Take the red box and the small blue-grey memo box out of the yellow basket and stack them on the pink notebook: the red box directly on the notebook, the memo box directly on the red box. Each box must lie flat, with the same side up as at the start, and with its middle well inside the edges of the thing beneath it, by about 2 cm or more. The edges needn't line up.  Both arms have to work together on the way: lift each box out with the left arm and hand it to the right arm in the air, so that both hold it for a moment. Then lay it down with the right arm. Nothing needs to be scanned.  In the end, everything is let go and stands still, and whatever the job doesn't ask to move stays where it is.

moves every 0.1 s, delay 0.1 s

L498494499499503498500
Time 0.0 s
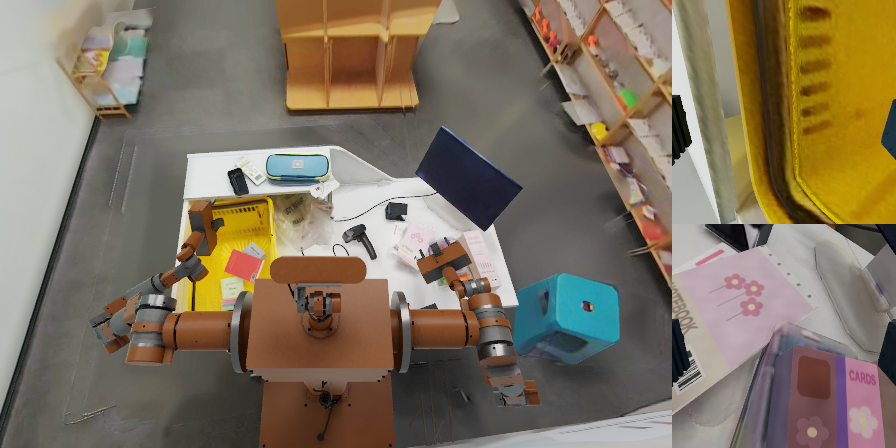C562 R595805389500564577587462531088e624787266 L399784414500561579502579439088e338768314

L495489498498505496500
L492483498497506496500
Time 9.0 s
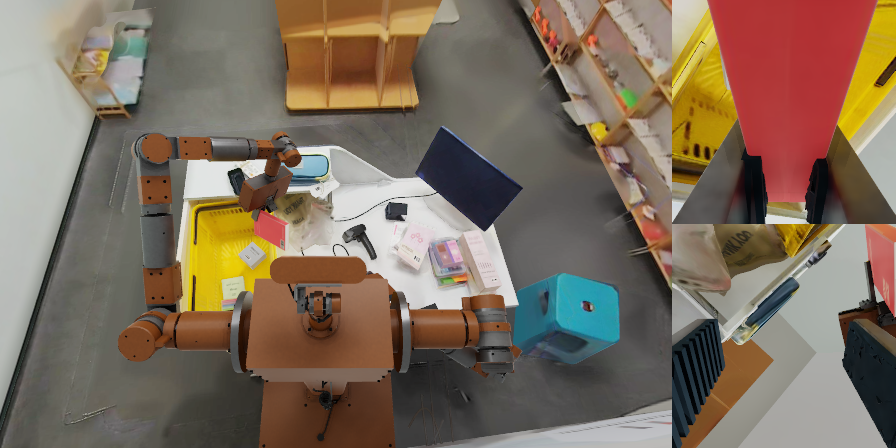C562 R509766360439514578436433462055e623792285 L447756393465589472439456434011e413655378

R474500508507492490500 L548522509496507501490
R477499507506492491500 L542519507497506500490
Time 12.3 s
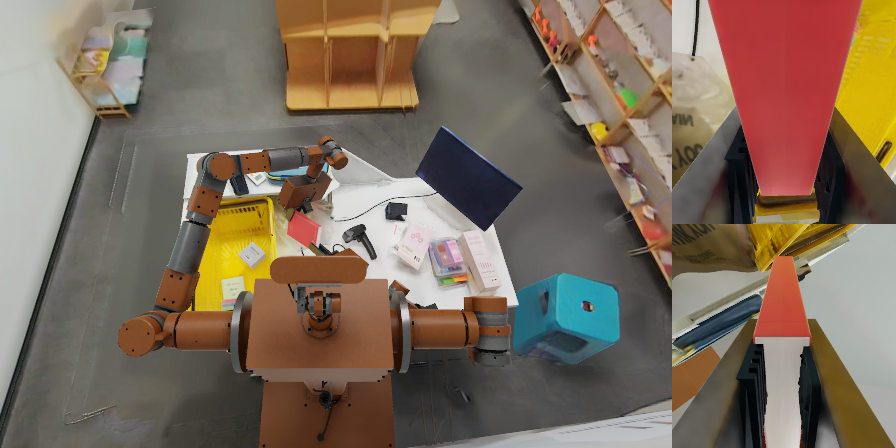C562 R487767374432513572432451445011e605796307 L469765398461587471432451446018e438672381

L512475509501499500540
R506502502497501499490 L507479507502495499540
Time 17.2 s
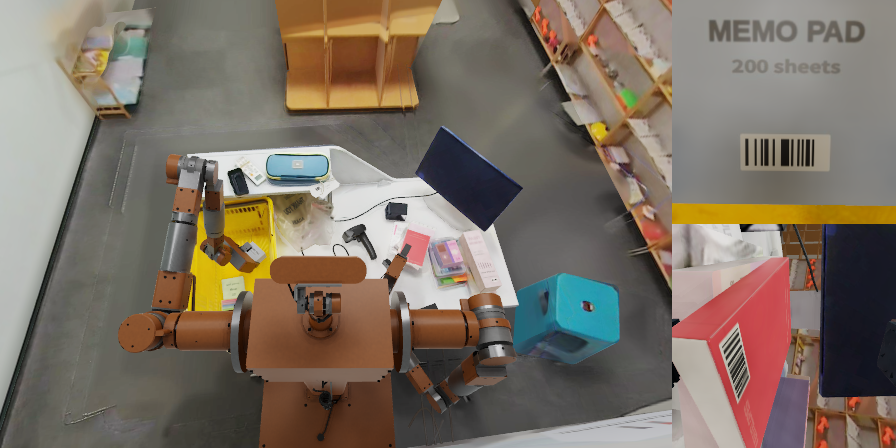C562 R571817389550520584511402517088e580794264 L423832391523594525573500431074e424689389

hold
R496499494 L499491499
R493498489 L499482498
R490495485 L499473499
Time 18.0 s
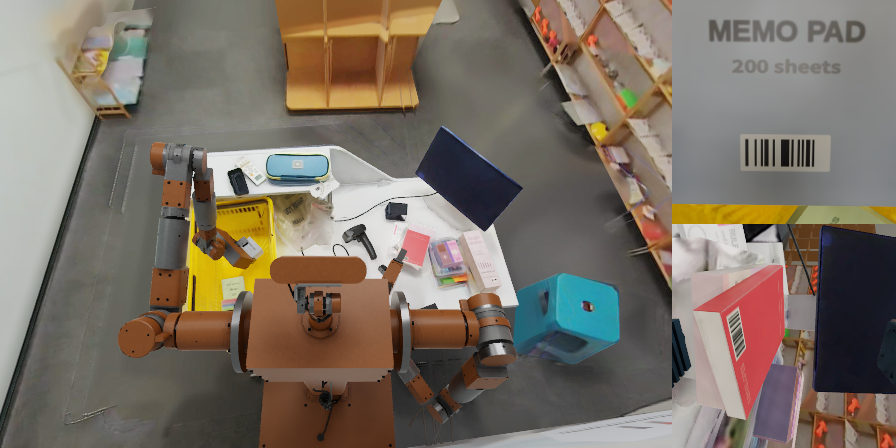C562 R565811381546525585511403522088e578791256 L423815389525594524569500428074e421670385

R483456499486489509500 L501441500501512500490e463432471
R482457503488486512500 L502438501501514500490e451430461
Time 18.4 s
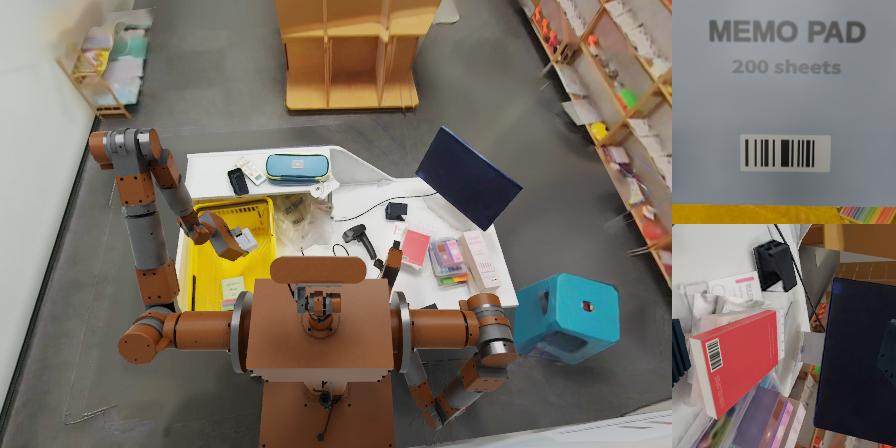C562 R556797380526546585519411542088e574789253 L423793387527594518555500417074e407645374

R476477512498483523500 L513447503502515498490
R477483512499483523500 L526462505502517498490
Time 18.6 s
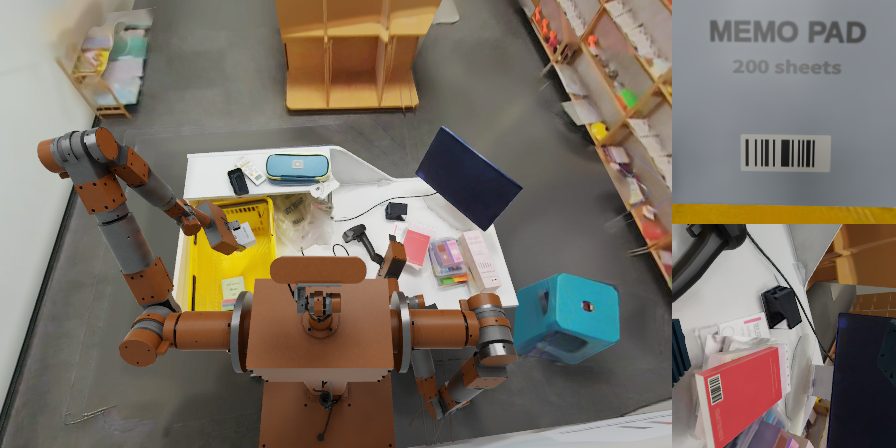C562 R549789382501553585528419551088e579793261 L425778386529595513542500409074e388634362

R476485512500482523500 L538475505501518498490
R476487511499483523500 L548492505500520499490
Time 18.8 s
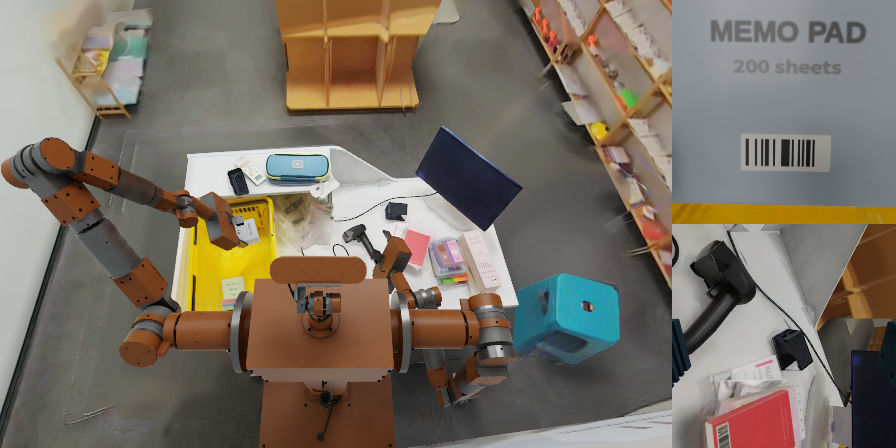C562 R542786384478552583536425556088e588795269 L431771386531595510529500404074e373636357

R475487511498483524500 L558503507500522498490
R471486508493486522500 L560509506500522499490
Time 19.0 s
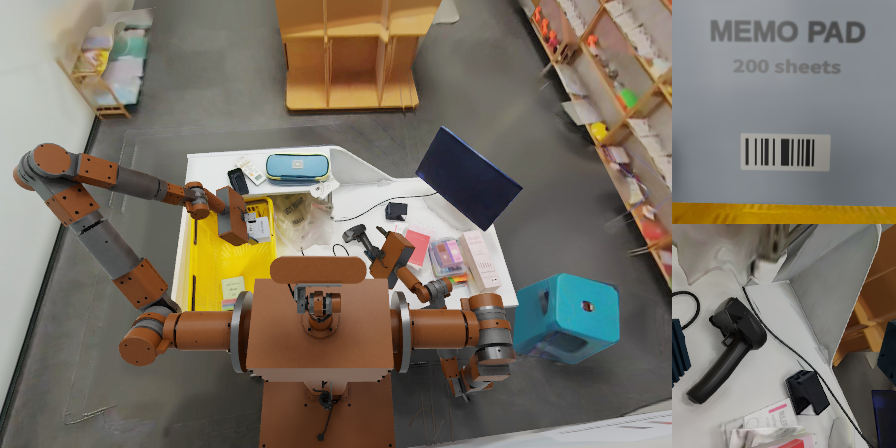C562 R535782386458547578541434562088e598796275 L442770388533594505514501401074e369643362

R468485505487488520500 L561511505500522499490
R459479500481491519500 L560513505499523500490
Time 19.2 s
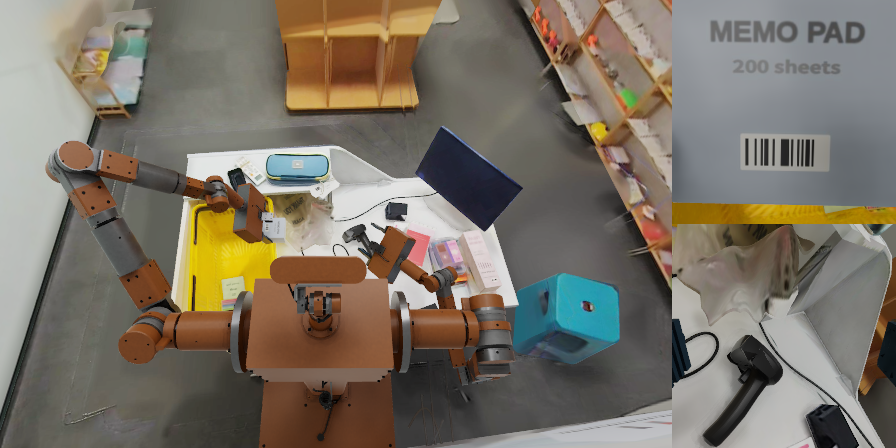C562 R529780387443544569544446572088e602796284 L455772390534594500497501400074e375650370

R455478495476493516500 L561512505499522500490
R456476495477495514500 L554510504500519499490
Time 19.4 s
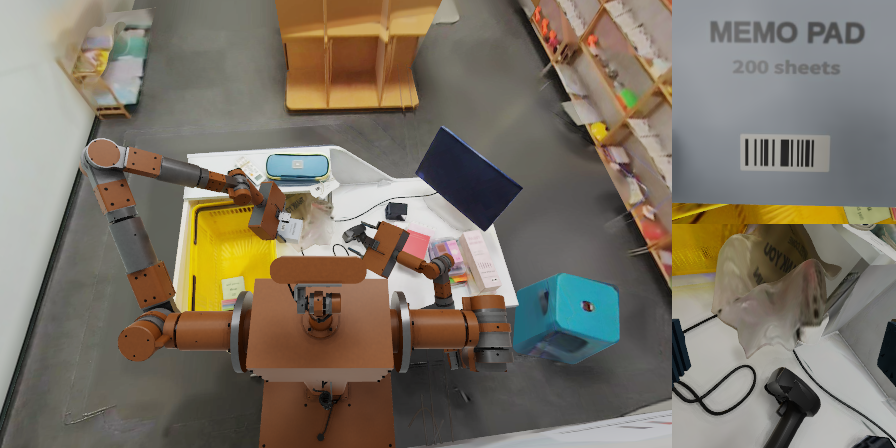C562 R520777386432547557545466582088e595797295 L468774391533594493479500402075e383658377

R461479494478496511500 L545509503500516499490e533532520
R472484496485497508500 L531507502499511500490
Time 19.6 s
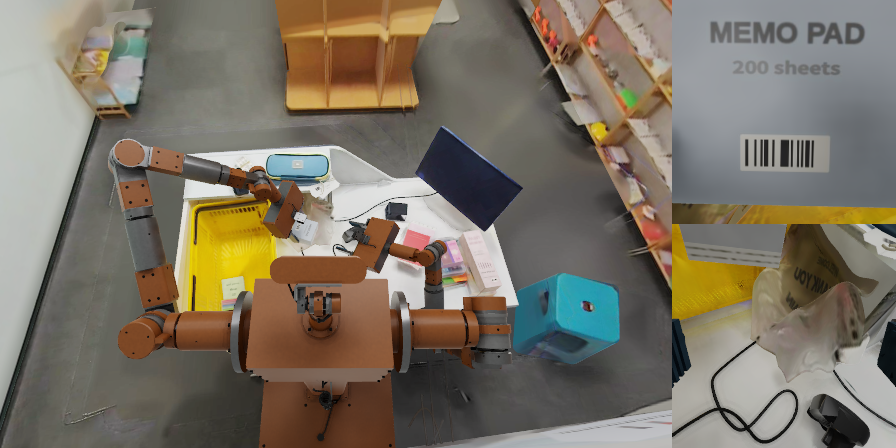C562 R511772384426550545544486589088e585797306 L478776392532594489466501406075e391664382

R482489499491498505500 L521505500499507500490
R492496499495499502500 L510502500500504500490
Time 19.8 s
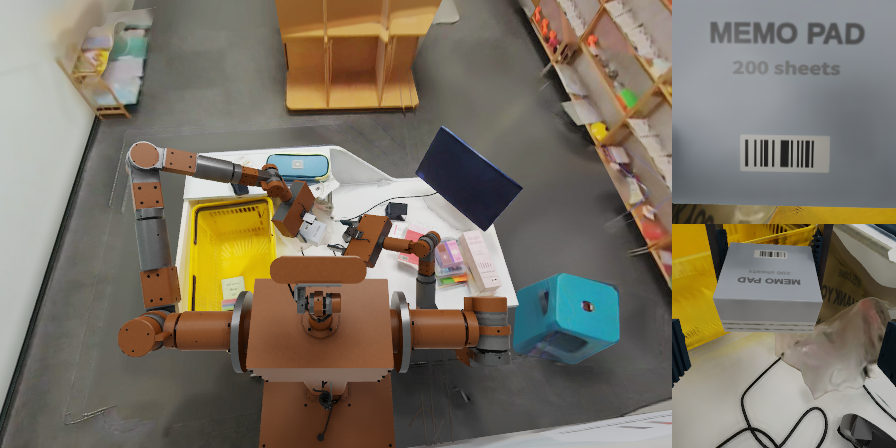C562 R505769383422550538543497590088e578796312 L484778392531594486459500409075e396669384

R498498501 L503500500
hold
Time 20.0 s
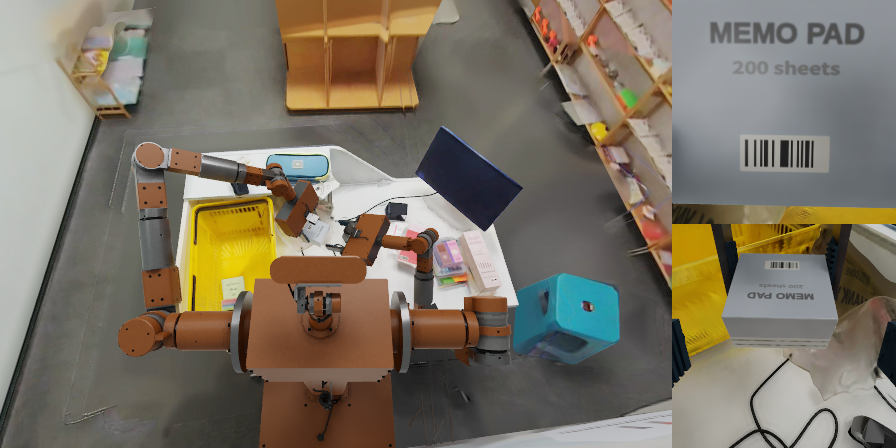C562 R504769384422550537542500591088e577795313 L486778392531594485457500410075e398670385

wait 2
R490508504500501501500
R479517508500502502500
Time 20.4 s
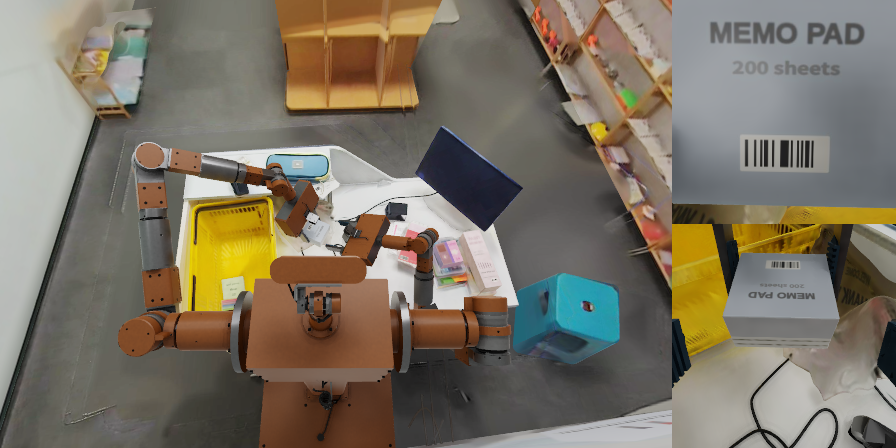C562 R504769384422549538543500590088e576795312 L486778392531594485457500410075e398670385

R477517507
R480515507
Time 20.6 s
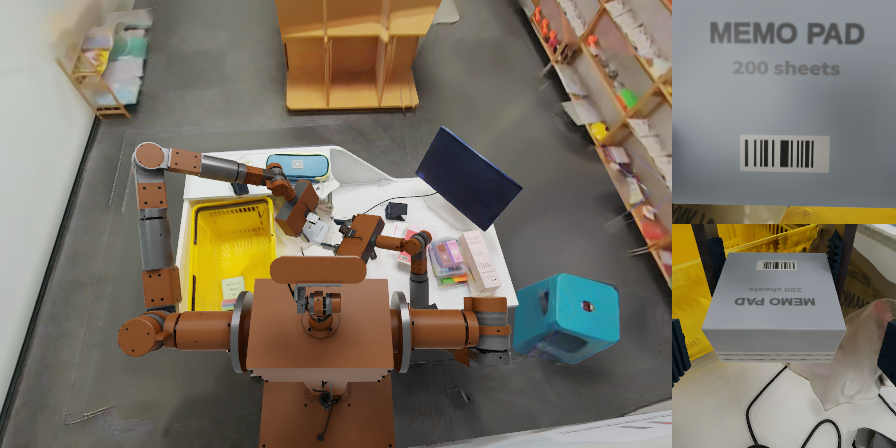C562 R500772386422548539544500590088e575796310 L486778392531594485457500410075e398670385

R484510506
R487507504
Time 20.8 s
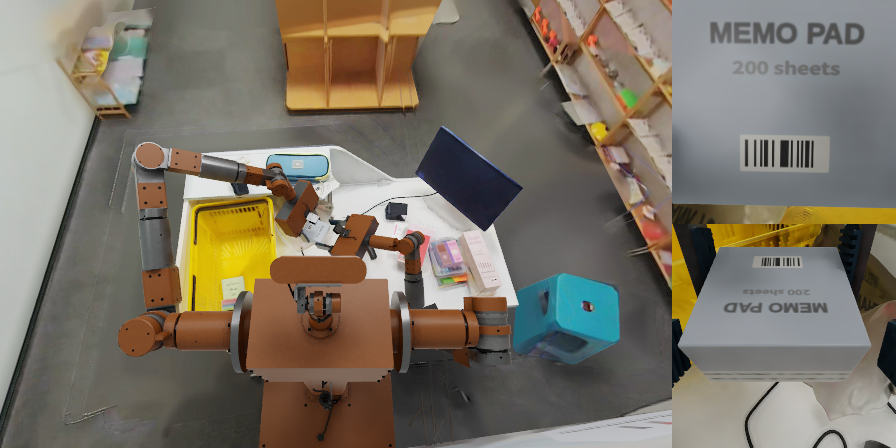C562 R495776388422549538544501590088e572796308 L486778392531594485457500410075e398670385

R492505503
R495503502
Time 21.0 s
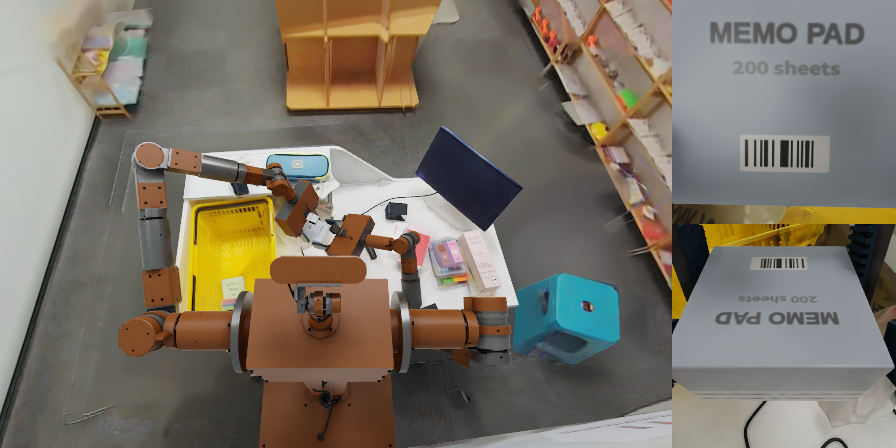C562 R493777389421548538544501590088e571795308 L486778392531594485457500410075e398670385

R497501501
hold
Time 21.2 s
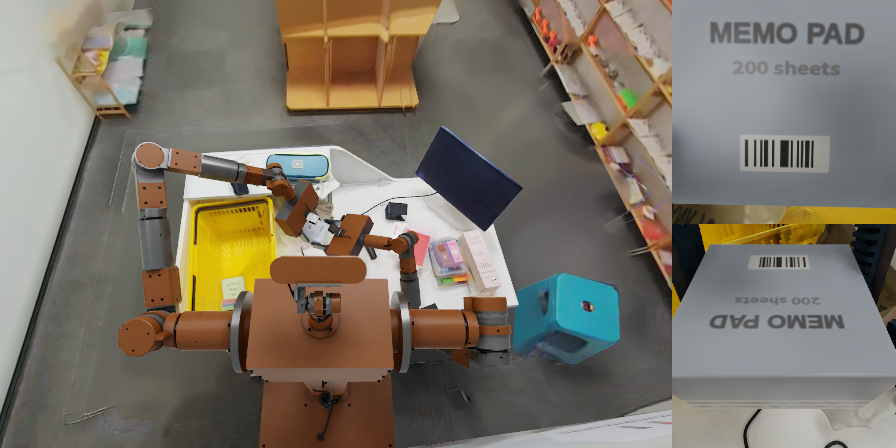C562 R492777389421549538544501590088e571795308 L486778392531594485457500410075e398670385

hold
hold
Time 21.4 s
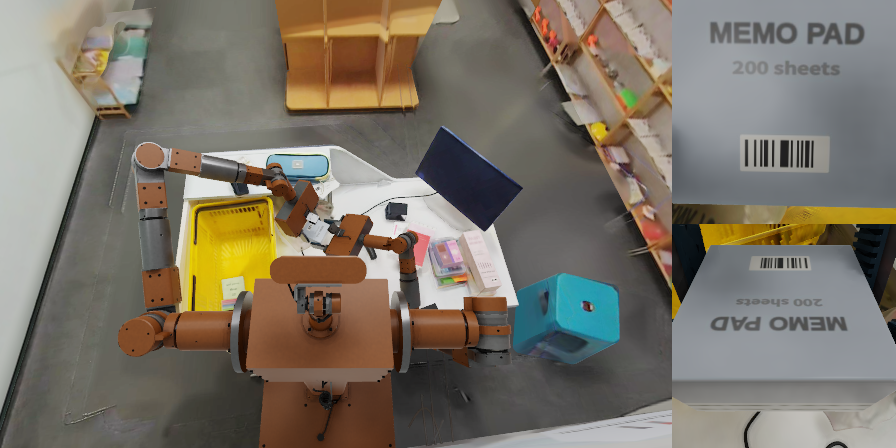C562 R492777389421549538544501590088e570795308 L486778392531594485457500410075e398670385

R500500500500501500460
R500500500500501500460
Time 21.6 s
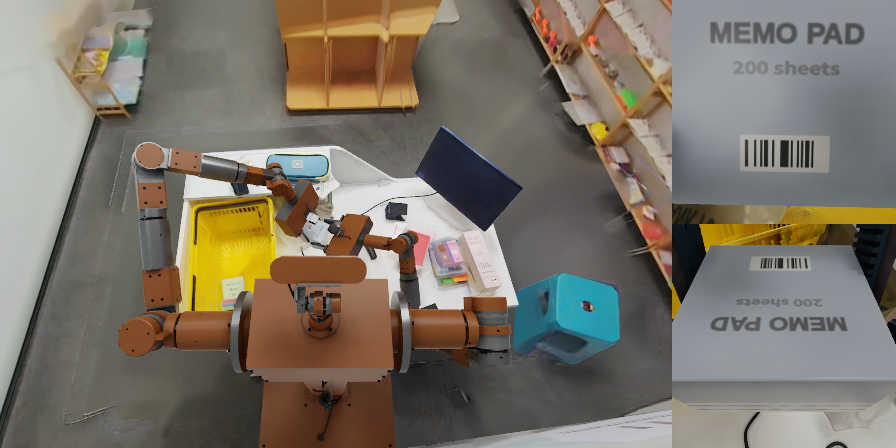C562 R492777389422549538544501590082e570795308 L486778392531594486457500410075e398670385

R500500500500500501460
R500500500500500500460
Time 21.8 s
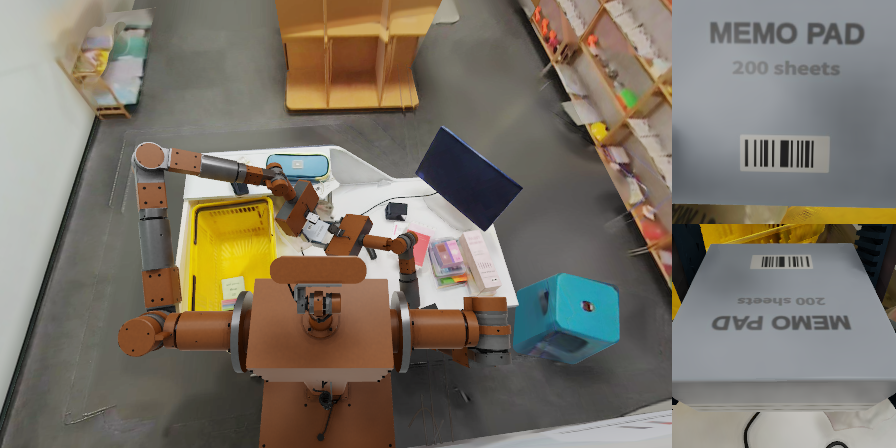C562 R492778389422548539545501589075e570795308 L486778393531594486457500410075e398670385

R500501500500500500460
R500500500500500500460
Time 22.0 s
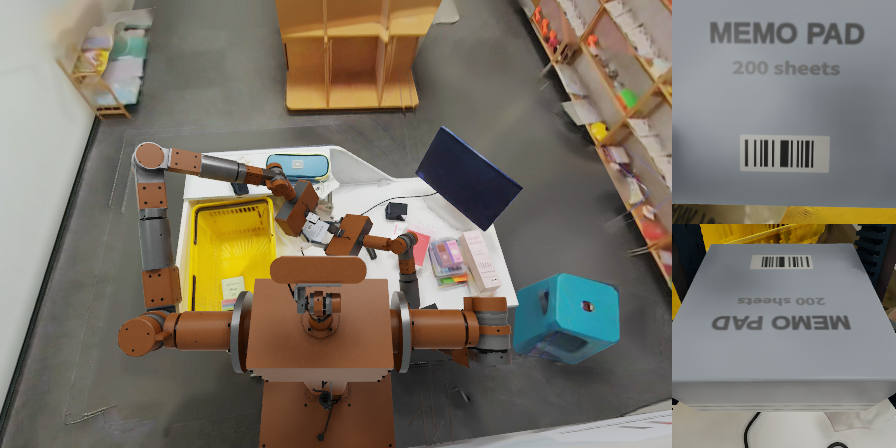C562 R491778389422548539545501589075e570795307 L486778393531594486457500410075e398670385

hold
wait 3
L498494500500500500515
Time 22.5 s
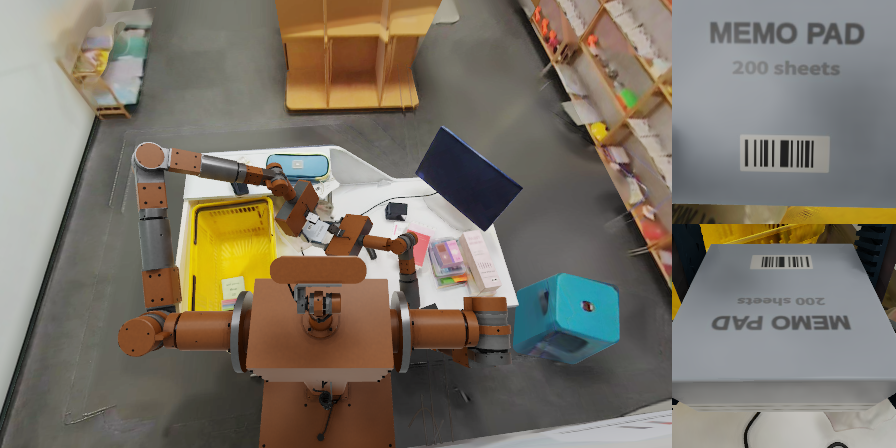C562 R492778389422548539545501589075e570795307 L486778393531594486457500410075e397670385

L496488502500500500515
L494480504500500500512
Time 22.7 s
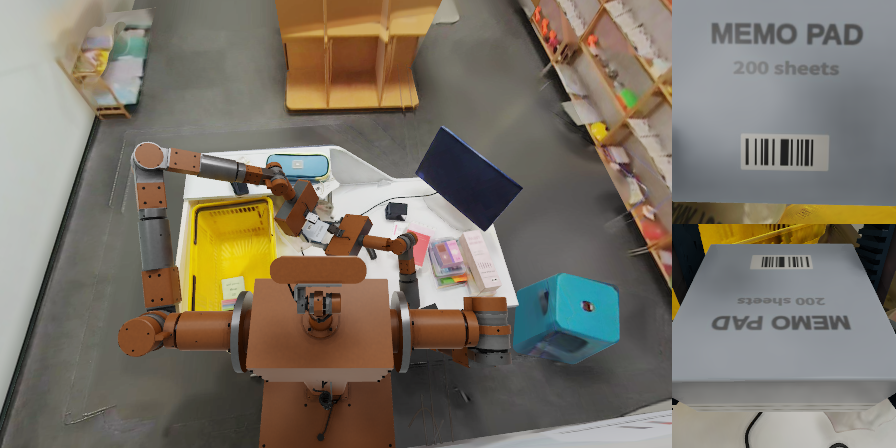C562 R491777389421548539545501589075e570795307 L486777392531594485457500410076e397670385

L492474504
R504499500 L491472505
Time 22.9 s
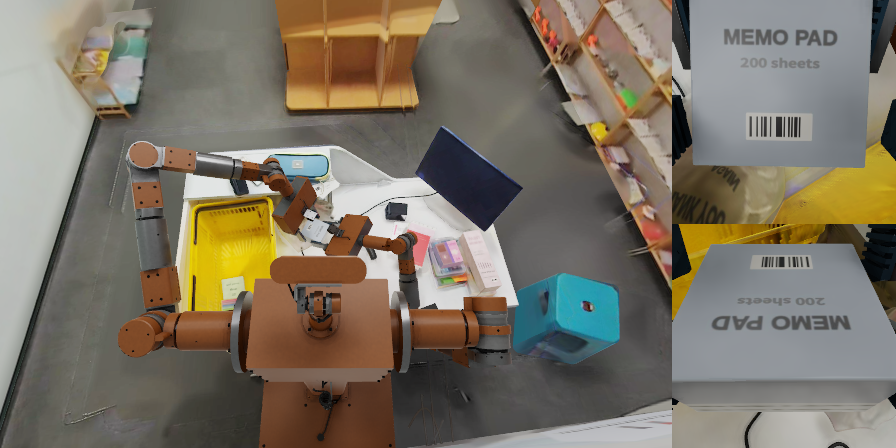C562 R491778389422548539545501589075e570795307 L484773393530594485457499410088e395668384

R509499499 L491471506
R523499499500501500490 L493475505
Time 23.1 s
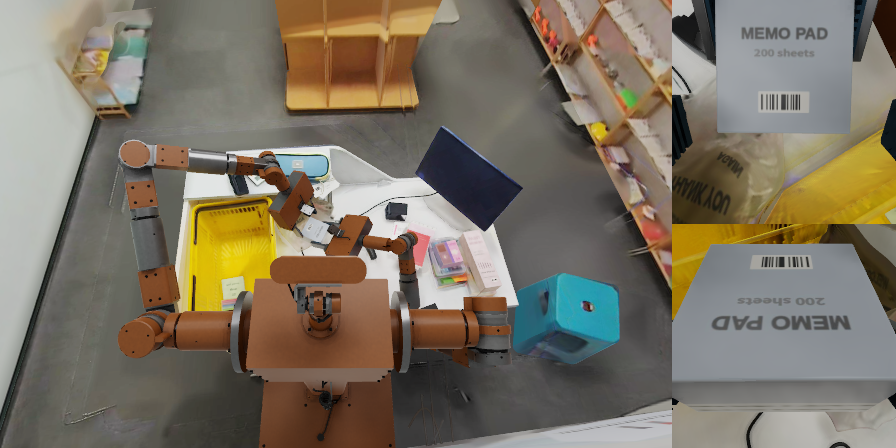C562 R491777389421548538544501590075e570795307 L482767393530594485457499410088e392665382

R535499499500503500490 L494480504
R548502501500508500490 L495486503
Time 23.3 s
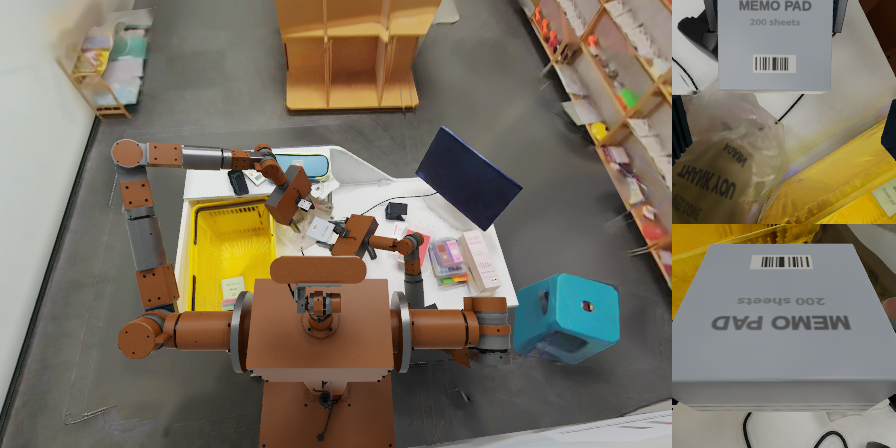C562 R498777389422548539545501589075e574796306 L480761395530594485457500410088e390662381

R558505502500511500490 L497491503
R562510504500515499490 L499495501
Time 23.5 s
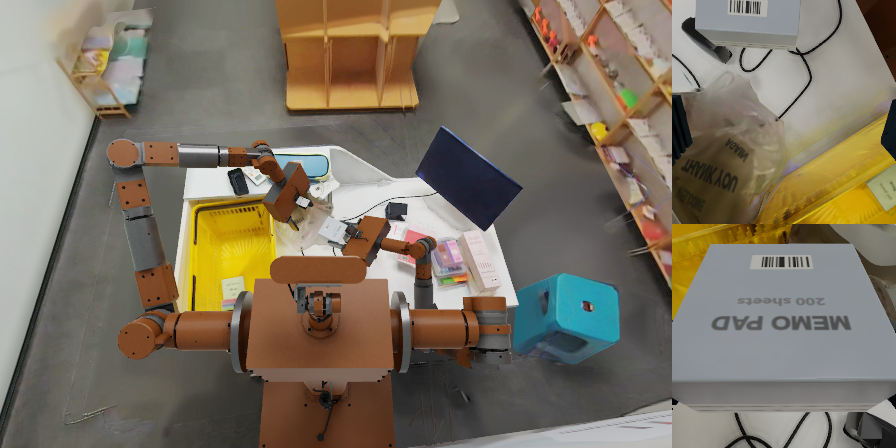C562 R509777389424548545551501586075e579797302 L479758395530594485457500410088e389661380

R563513507499519499490 L500497501
R563514506499520500490
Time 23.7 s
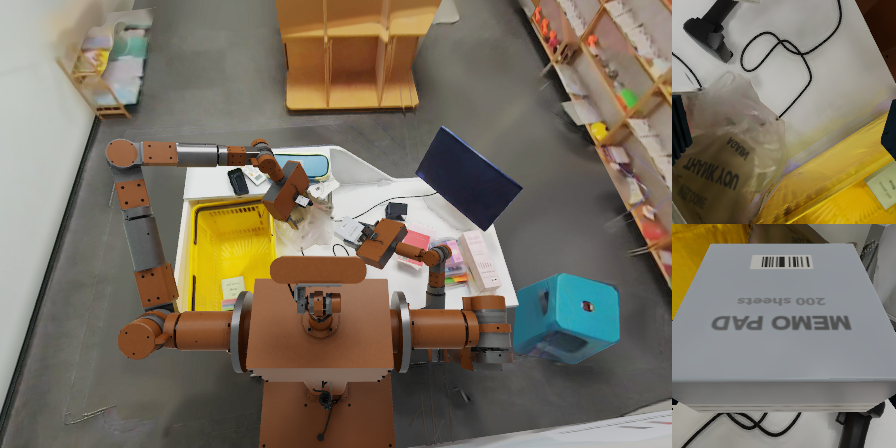C562 R523779390431548554562501578075e585798295 L479757395530594485457500410088e388661380

R563514506499520499490e520497459
R562516506499520499490e517496463
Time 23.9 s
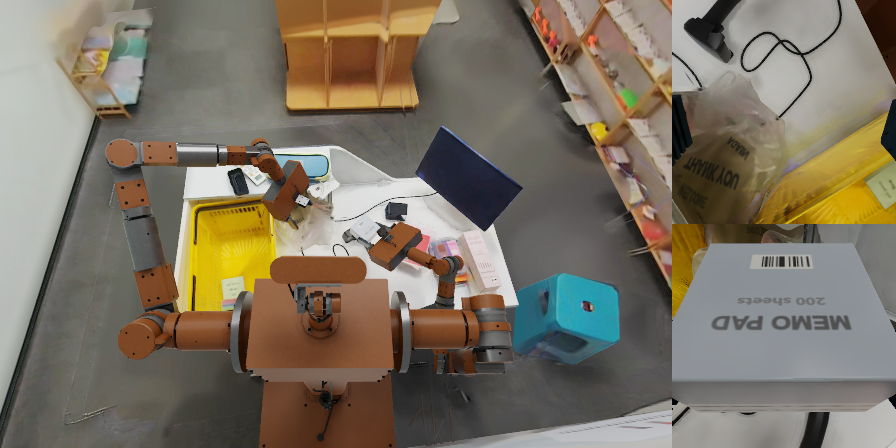C562 R537782392440549564574501568075e588797286 L479757395530594485457500410088e388661380

R562514507500520499490
R558519504499518500490
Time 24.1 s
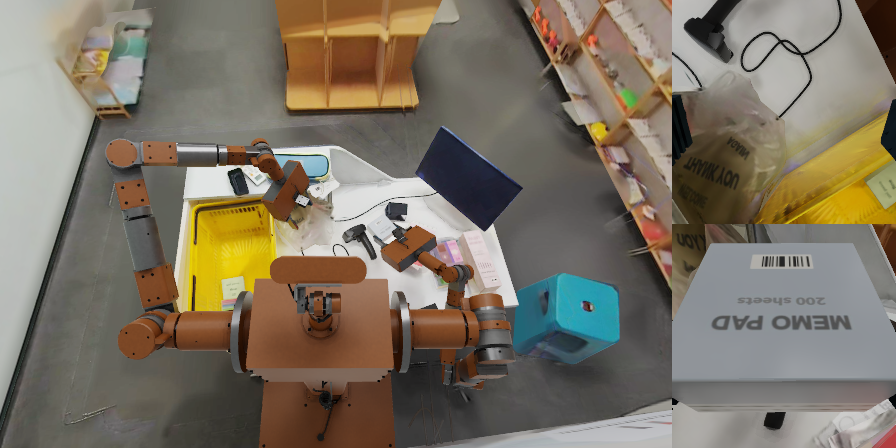C562 R547784394449549571581500559075e592797280 L479757395530594485457500410088e388661380

R553522504499516500490
R546528502499514499490
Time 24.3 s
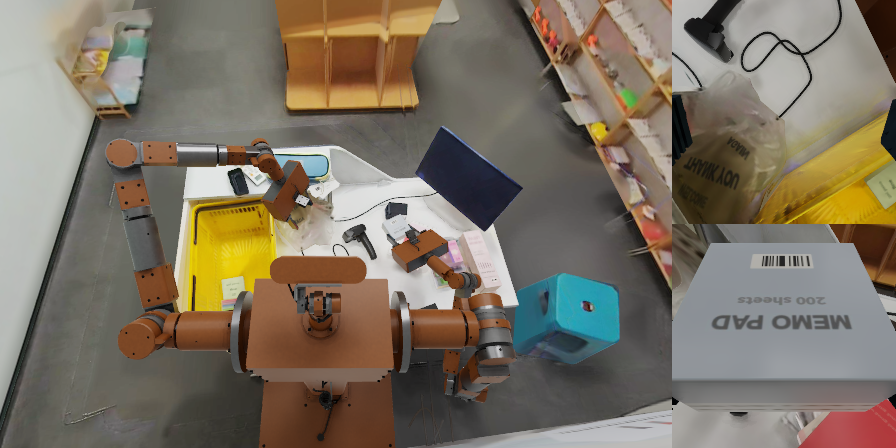C562 R563789395462549578590501543075e592795271 L479757395530594485457500410088e388661380

R541532500499511500490
R532532498499508500490
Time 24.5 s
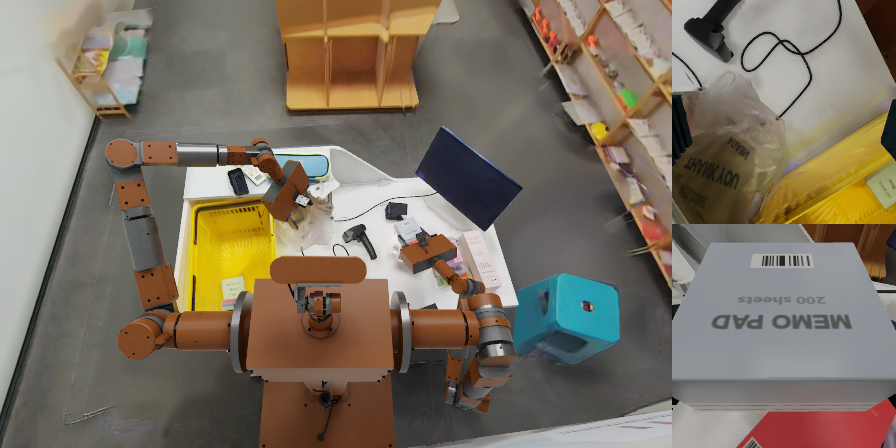C562 R573795396470549582594500534075e592794265 L479757395530594485457500410088e388661380

R526529499499506500490
R516521498499504500490
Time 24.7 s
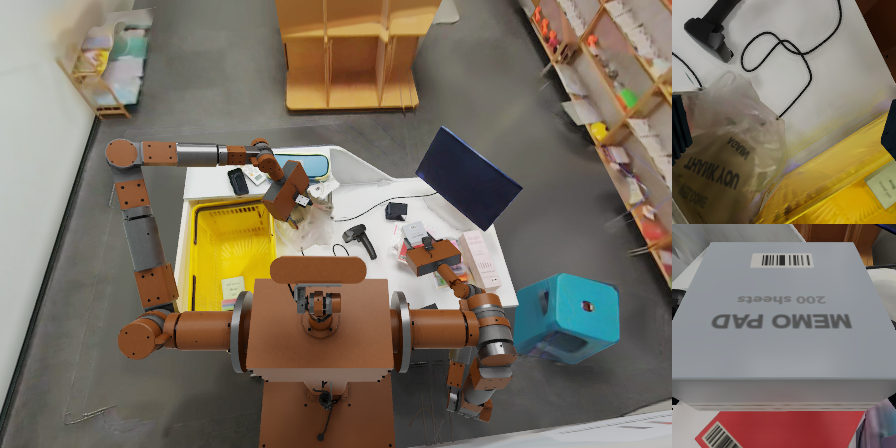C562 R578800396474549583595500530075e592792262 L479757395530594485457500410088e388661380

R510513499
R505507500
